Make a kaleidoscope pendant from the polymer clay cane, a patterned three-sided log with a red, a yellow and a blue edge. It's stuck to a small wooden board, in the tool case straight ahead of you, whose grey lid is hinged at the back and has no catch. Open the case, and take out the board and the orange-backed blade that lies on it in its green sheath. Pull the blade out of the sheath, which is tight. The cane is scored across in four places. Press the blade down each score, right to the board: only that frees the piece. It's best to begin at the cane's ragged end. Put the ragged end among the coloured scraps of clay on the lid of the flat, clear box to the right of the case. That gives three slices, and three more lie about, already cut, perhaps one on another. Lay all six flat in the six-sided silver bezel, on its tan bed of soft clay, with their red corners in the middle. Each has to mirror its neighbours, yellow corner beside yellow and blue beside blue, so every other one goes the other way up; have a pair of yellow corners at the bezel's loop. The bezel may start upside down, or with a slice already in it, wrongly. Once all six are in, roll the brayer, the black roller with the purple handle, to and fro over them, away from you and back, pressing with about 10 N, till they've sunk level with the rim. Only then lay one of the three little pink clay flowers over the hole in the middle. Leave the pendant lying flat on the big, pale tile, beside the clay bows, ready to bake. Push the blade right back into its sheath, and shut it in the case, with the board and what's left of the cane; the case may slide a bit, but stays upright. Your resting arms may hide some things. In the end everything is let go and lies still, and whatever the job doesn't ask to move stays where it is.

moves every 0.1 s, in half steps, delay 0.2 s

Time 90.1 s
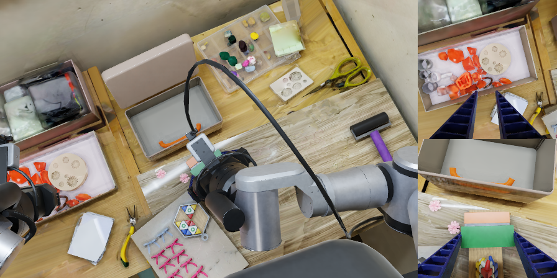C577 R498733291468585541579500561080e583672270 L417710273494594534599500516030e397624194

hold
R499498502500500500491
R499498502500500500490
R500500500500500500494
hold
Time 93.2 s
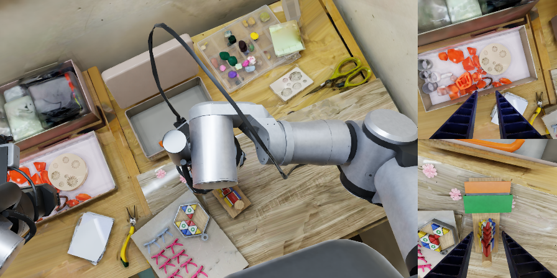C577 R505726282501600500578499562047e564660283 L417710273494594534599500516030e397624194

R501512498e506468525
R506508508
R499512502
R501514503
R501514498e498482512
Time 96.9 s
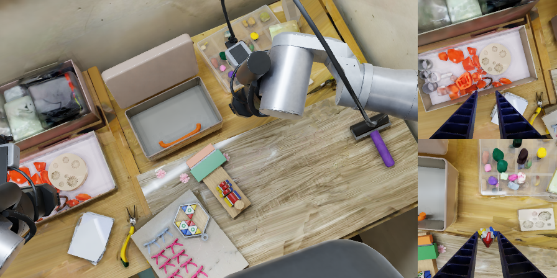C577 R523721327486596524584499554032e590641290 L417710273494594534599500516030e397624194

R540508603516508510500
R535512601514508509500
R515524584507506505500
R490536564502504501500
R481528542
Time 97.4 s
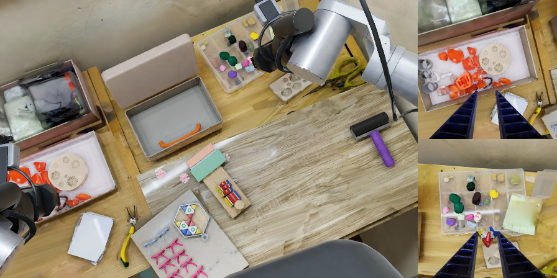C577 R532723353479590537587500549032e594641289 L417710273494594534599500516030e397624194

R490520528
R497512516
R497504503
hold
hold
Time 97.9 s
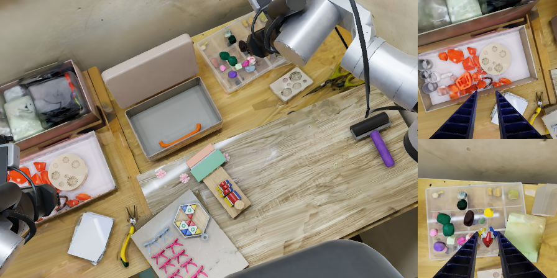C577 R529728362479590538588500547032e584644291 L417710273494594534599500516030e397624194

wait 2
R499512497
R497520497
R501522498
R503518499
R502512501
R502512501
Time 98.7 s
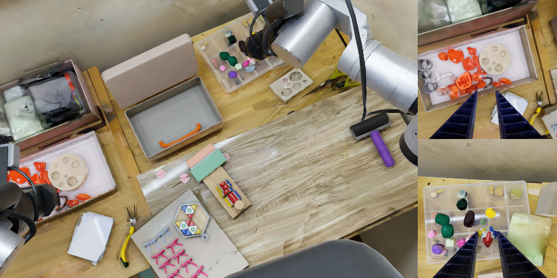C577 R529730361479590538588500547032e583645291 L417710273494594534599500516030e397624194

R503514499
R503516499
R503514499
R503508499
R503504499
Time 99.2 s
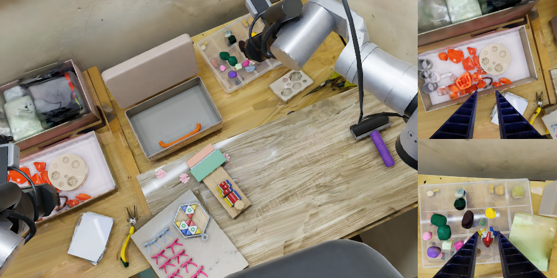C577 R529733362479590538588500547032e582647290 L417710273494594534599500516030e397624194

hold
hold
R500502500500500500514
R500502500500500500509
hold
hold
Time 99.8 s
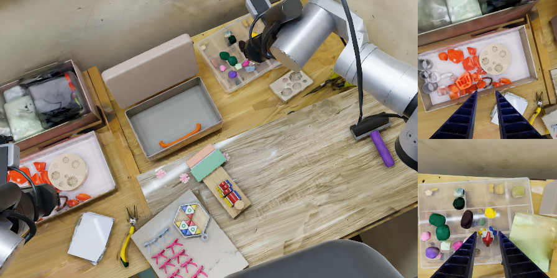C577 R529734361479590538588500547039e582647290 L417710273494594534599500516030e397624194

hold
hold
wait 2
R504476495
R506454489
R499426478500498500500
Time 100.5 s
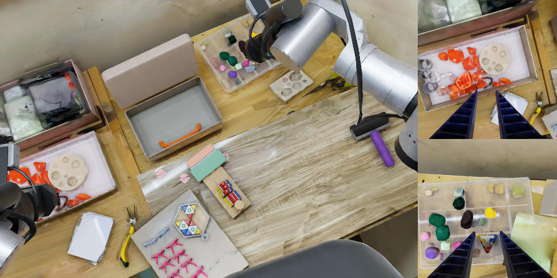C577 R529733361479590538588500547041e582646290 L417710273494594534599500516030e397624194

R488410466496496499500
R472440433491494495500
R464478403488494492500
R463498388486490491500
R463496392488490492500
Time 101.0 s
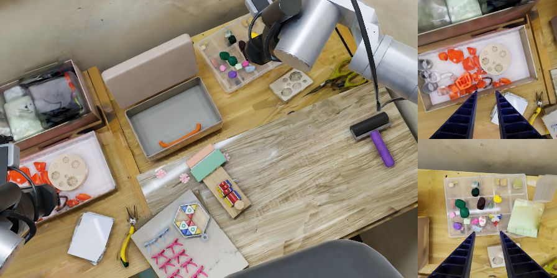C577 R527719349482593533588500548041e589640291 L417710273494594534599500516030e397624194

R464496390486492491500
R463498388486490491500
R462496389486490491500
R462498389484490490500
R464496390486492491504
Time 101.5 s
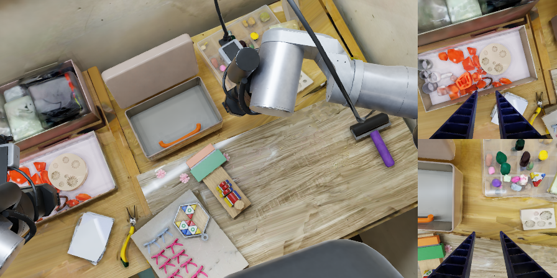C577 R519719320489597520584499554041e585641292 L417710273494594534599500516030e397624194

R466498391486492491500
R464498390486490491500
R466498391486492491500
R474508410487492494500
R481518432491494495500
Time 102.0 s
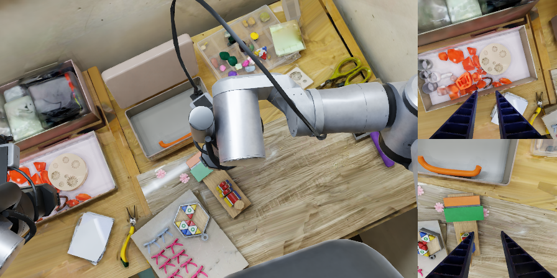C577 R509719291497600506581499559044e573645292 L417710273494594534599500516030e397624194

R493526466495498496500e477498500
R499530491e490492503
R504516506
R503504503
hold
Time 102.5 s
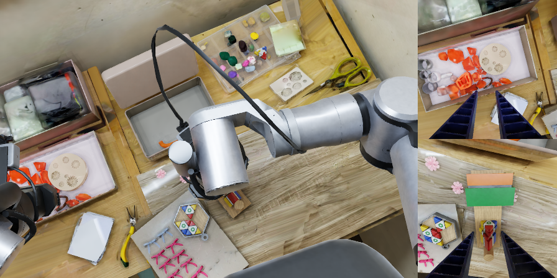C577 R506724279500600499579501562044e566647291 L417710273494594534599500516030e397624194

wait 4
R501510503
R501520503
R503516499
R499514496
R498516495
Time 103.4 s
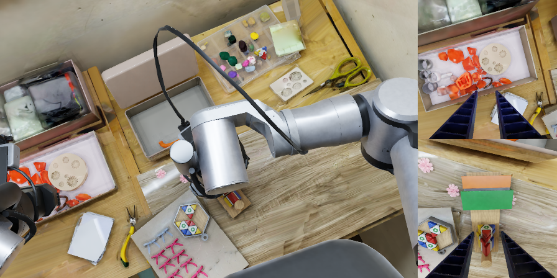C577 R506727281500600500579500561044e566647291 L417710273494594534599500516030e397624194

R500516494
R499514496
R499512496
R499512496
R499514496
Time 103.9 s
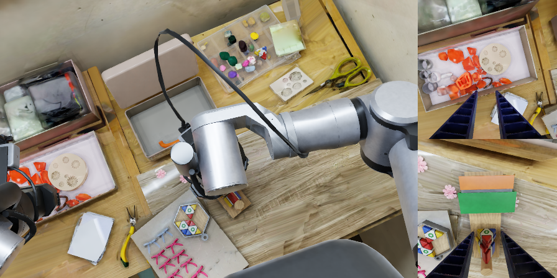C577 R506730280500600500579500561044e566649290 L417710273494594534599500516030e397624194

R499510496
R499504496
R499502497
R499502496
hold
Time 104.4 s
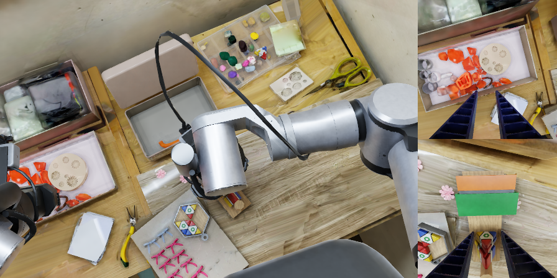C577 R506732280500600500579500561044e566650290 L417710273494594534599500516030e397624194

hold
hold
hold
R499500497500500500483
R498500499500500500483
R500500500500500500490
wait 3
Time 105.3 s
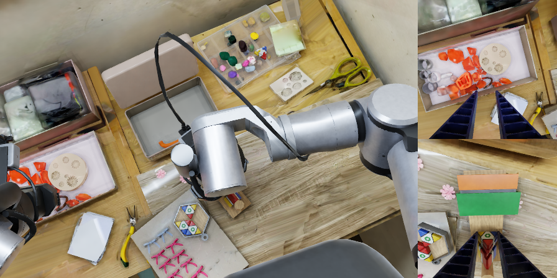C577 R506732280500600500579500562032e567649290 L417710273494594534599500516030e397624194

R500500500500500500506
hold
R499482502
R496466505
R511446510507486509500
R528436510516474520500
R549462513526456534500
R559494512531440545500
R566522504527446537500
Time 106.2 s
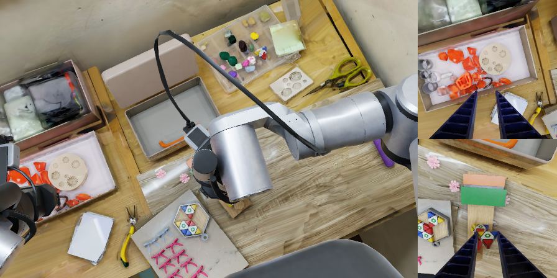C577 R510722283488599508569502572032e577644291 L417710273494594534599500516030e397624194

R555534500522454533500
R535550495511476517500
R521562495
R501544496
R504530499
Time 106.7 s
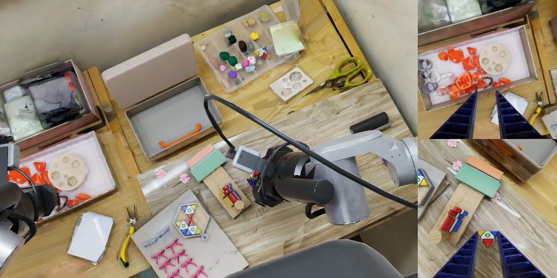C577 R521729285457588518537500593032e609640281 L417710273494594534599500516030e397624194

R502514501
R500504500
hold
hold
R499500502499498502515
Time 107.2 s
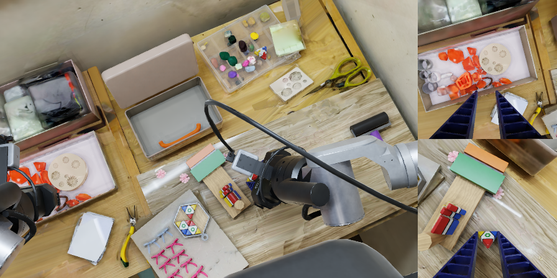C577 R521734285457589517537500593032e609644280 L417710273494594534599500516030e397624194

R499500502499498502515
R505502504501500498510
R503502503
hold
hold
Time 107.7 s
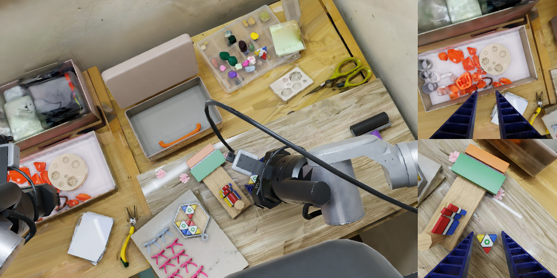C577 R521734285456588517536500593046e609644280 L417710273494594534599500516030e397624194

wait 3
R502490501498510499500
R503480499494518498500
R499478496485544495500
R501484498477568492500
R499486497475576491500
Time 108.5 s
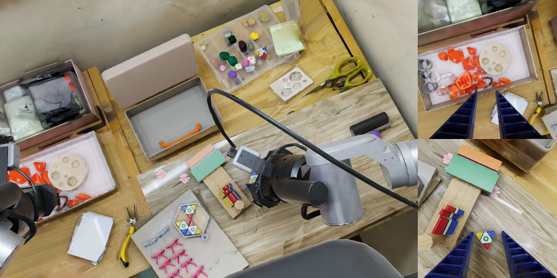C577 R523733285461590519548503587046e607644280 L417710273494594534599500516030e397624194

R502490501476582490500
R501492503476584490500
R502494501474582489500
R503494503476576490500
R502494505478570490500
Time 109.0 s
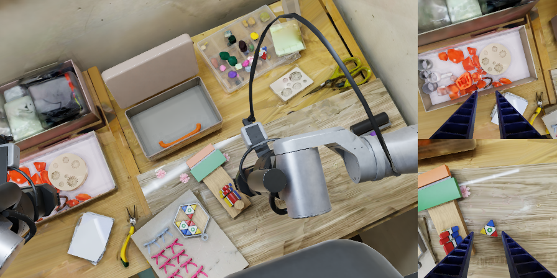C577 R524730283485598516596510528046e597652282 L417710273494594534599500516030e397624194

R503496503482558492500
R501498504486548493500
R501498503489536494500
R501498503492526497500
R500498500496514499500
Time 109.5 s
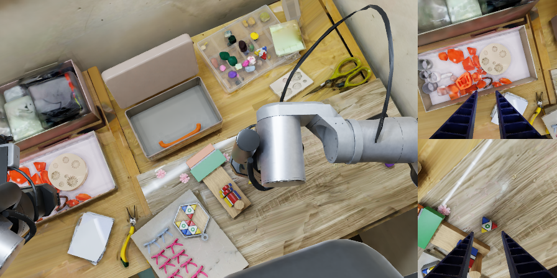C577 R525729283499600502596501472046e590656283 L417710273494594534599500516030e397624194

Re502490507
Re502488507
R502500505
hold
hold
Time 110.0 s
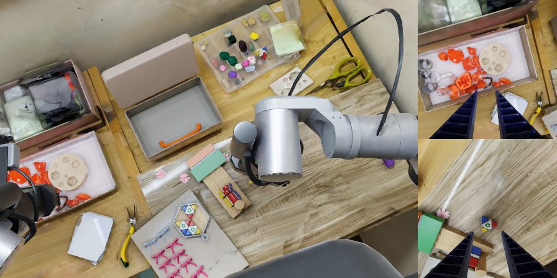C577 R524729283500600500593500464046e590656283 L417710273494594534599500516030e397624194

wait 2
R504510499
R505516498
R506518496
R503514497
R501508496e502492505
R501510498e502490507
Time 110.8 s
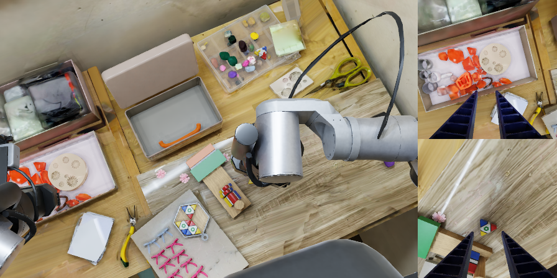C577 R525732283500600500593500463046e590656283 L417710273494594534599500516030e397624194

R503510503
R502512501
R500510500
R501506498
hold
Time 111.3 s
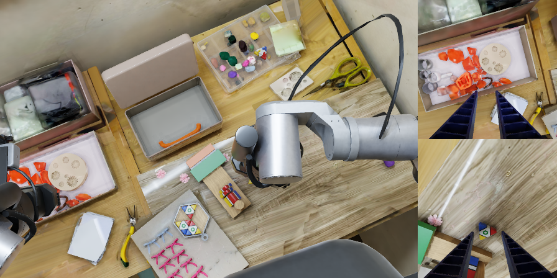C577 R526734283500600500593500463046e590655283 L417710273494594534599500516030e397624194

hold
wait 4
R498500499500498500476
R498500499500500500476
R500500500500500500487
R500500500500500500495
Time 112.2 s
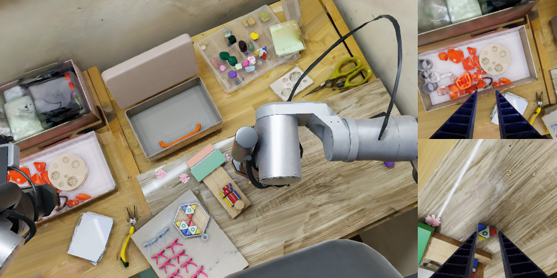C577 R525735283500600500593500464032e590655283 L417710273494594534599500516030e397624194

R500500500500500500495
R500500500500500500495
R500500500500500500505
hold
R502474501
R502448501
R482422496
R465412486
R426444468
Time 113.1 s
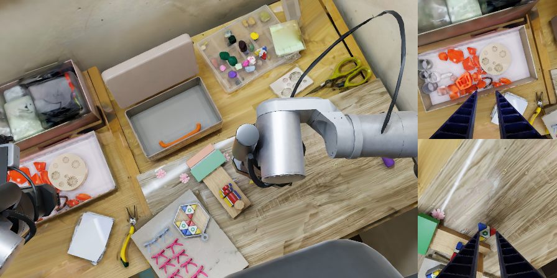C577 R525728282501600499593499463028e589653285 L417710273494594534599500516030e397624194

R405482456e403488523
R400498446e394484518
R404500454
R403500449500500500500
R406500453
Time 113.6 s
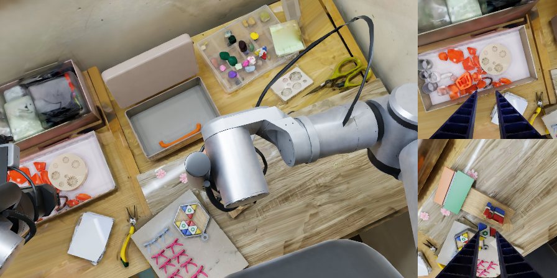C577 R504719272500600499593500463028e569650289 L417710273494594534599500516030e397624194

R431522468e424486488
R454544480e451490489
R484544497
R496534499
R504518501
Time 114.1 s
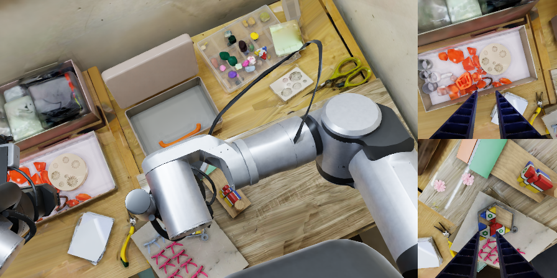C577 R486724262500600499593500463028e549650286 L417710273494594534599500516030e397624194

R501504498
hold
hold
R499504497
R499508497
R499510497
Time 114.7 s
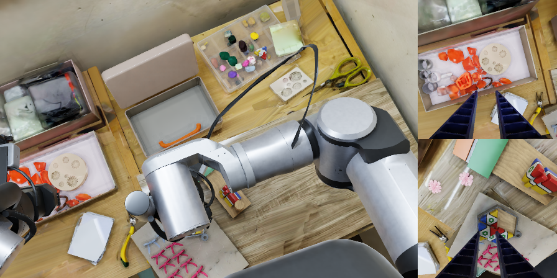C577 R486728262500600499593500463028e549651285 L417710273494594534599500516030e397624194

R501508498
R501504498
Re499492504
Re499492504
R502500505
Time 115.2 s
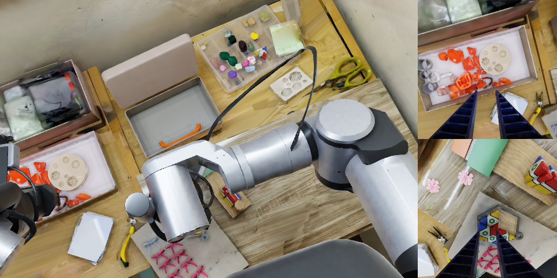C577 R485729262500600499593500463028e548652284 L417710273494594534599500516030e397624194

R502500505
hold
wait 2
R501500503500500500514
R502500501500500500510
R500500500500500500505
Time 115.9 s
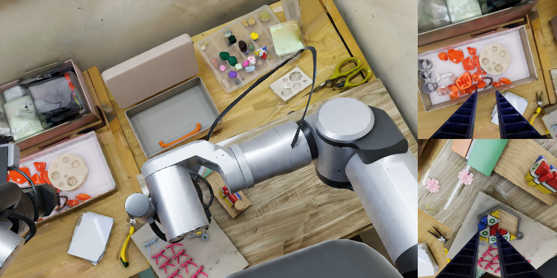C577 R485729262500600499593500463030e548651285 L417710273494594534599500516030e397624194

hold
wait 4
R500478500
R500458500
R519448517502472501500
R540448531502444501500
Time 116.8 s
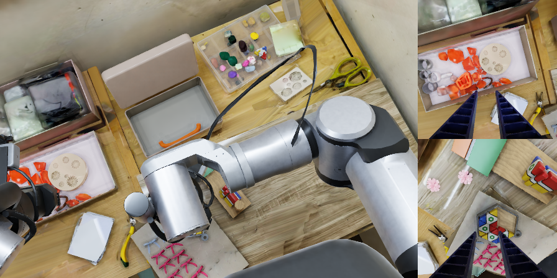C577 R486726262500600499593499463038e549650286 L417710273494594534599500516030e397624194

R556470545502426501505
R564490548500416500505
R565500546500420500506
R559500544500424500500
R548512533500440500500
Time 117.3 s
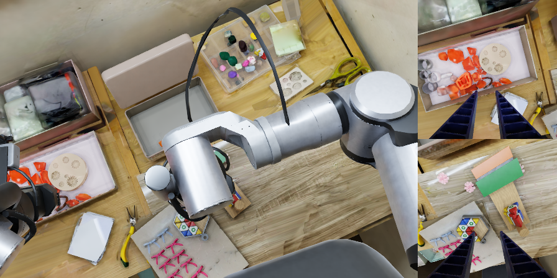C577 R498719271500600500597500524042e558642292 L417710273494594534599500516030e397624194

R536522525500456500500
R521528512500478500500
R508530503
R503518499
R501506498
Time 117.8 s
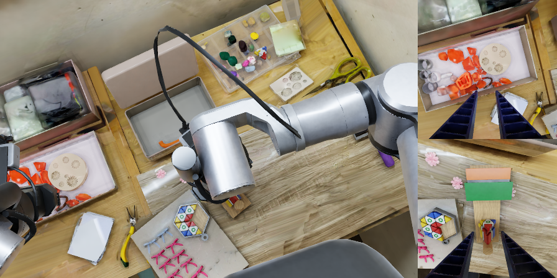C577 R507723278500600500579500561045e566640294 L417710273494594534599500516030e397624194

hold
hold
R501512498
R501522498
R501516496
R501514498
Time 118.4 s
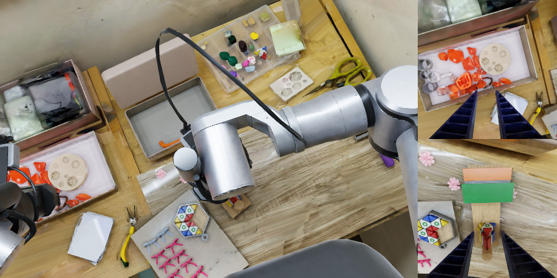C577 R507726278500600500579500561045e566641293 L417710273494594534599500516030e397624194

R501516498
R503516499
R501514498
R501512498
R501512498
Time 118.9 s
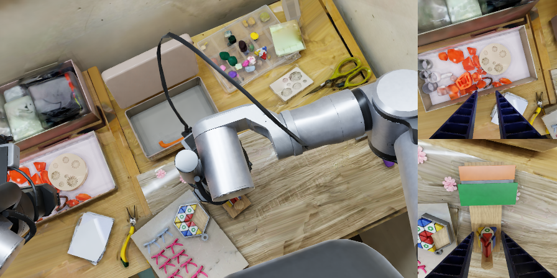C577 R508729278500600500579500561045e566643293 L417710273494594534599500516030e397624194

R500514500
R501510498
R501504498
hold
hold
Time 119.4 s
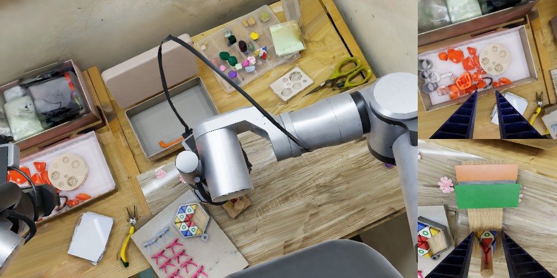C577 R508732278500600500579500561045e566644292 L417710273494594534599500516030e397624194

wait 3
R498502499500500500482
R500500500500500500482
R501500498500500500490
R501500498500500500495
R502500501500500500495
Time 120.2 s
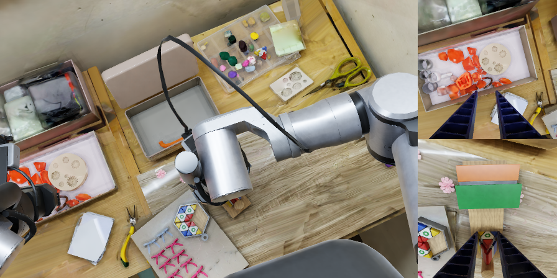C577 R508732278500600500579500561032e566644292 L417710273494594534599500516030e397624194

R500500500500500500495
R500500500500500500506
hold
R499484502
R499470504
R513446505497498497500
R531432502493496491500
R563458509481490481500
R588490514471484473500
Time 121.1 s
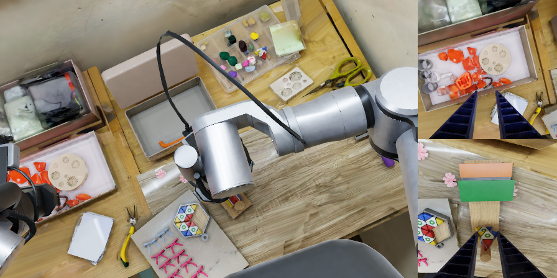C577 R510725278503600497578500562032e567641293 L417710273494594534599500516030e397624194

R603504521469488468500
R604506517469488466500
R588522514474490472500
R569538509478492478500
R537548502488498487500e478510497
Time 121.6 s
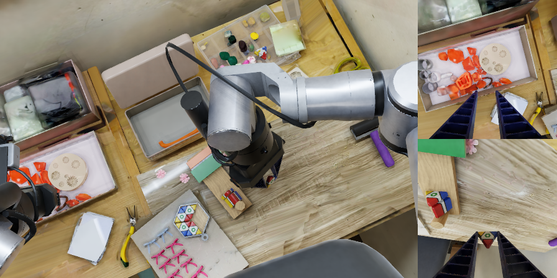C577 R533723281529592474568499573032e569639294 L417710273494594534599500516030e397624194

R511552500e478506497
R502536505
R501524503
R502512501
hold
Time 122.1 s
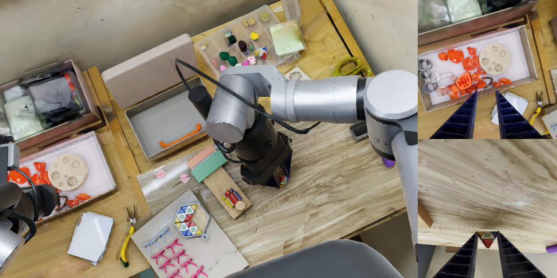C577 R540733281537587468566500575032e565643293 L417710273494594534599500516030e397624194

hold
hold
R500500500500500500515
R500500500500500500515
R500500500500500500510
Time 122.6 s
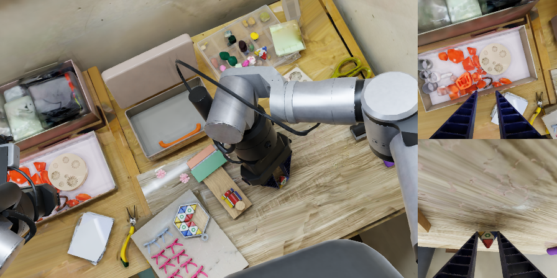C577 R540734281537587468566500575034e564643292 L417710273494594534599500516030e397624194

hold
hold
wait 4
R500488500504508499500
R499478502506516500500
R494480504516544503500
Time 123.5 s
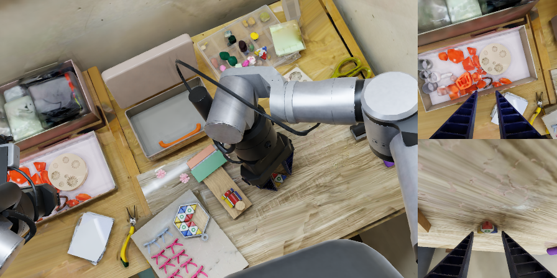C577 R540734281537587468567499574046e566643293 L417710273494594534599500516030e397624194

R492486504527568503500
R497490501528578504500
R494492500528580504500
R496492501528580504500
R494492500530580504500
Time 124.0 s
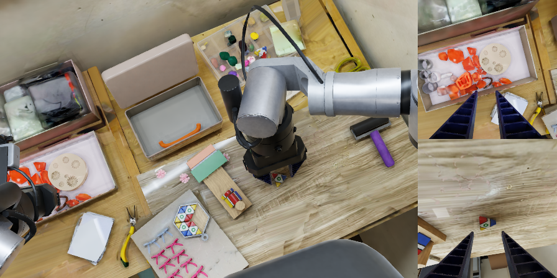C577 R538731282518594472596489526046e580638294 L417710273494594534599500516030e397624194

R496494499527572503500
R497494497522566503500
R498494499520556503500
R499496497516544501500
R497496497512532502500
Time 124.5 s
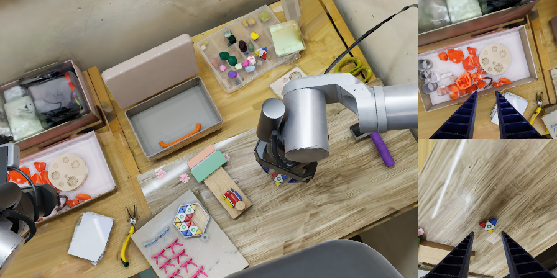C577 R537730284502600491588494454046e596633291 L417710273494594534599500516030e397624194

R499496497510524501500
R498498499506512502500
hold
hold
hold
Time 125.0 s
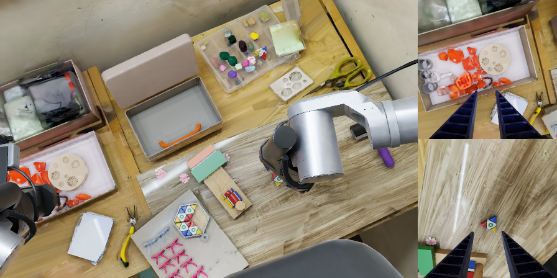C577 R537729284500600500575500434046e599633289 L417710273494594534599500516030e397624194

hold
R503508499
R503514499
R503516497499502497500
R501516498
R501510498
R501510498
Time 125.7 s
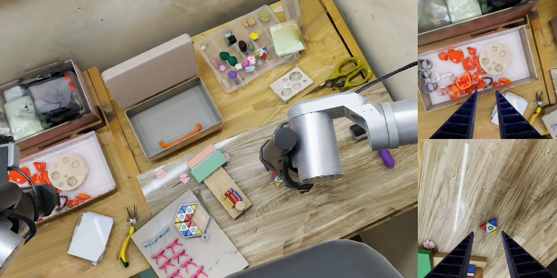C577 R537732284500600500575500434046e599634289 L417710273494594534599500516030e397624194

R499512497
R501514498
R501510498
R500504500
hold
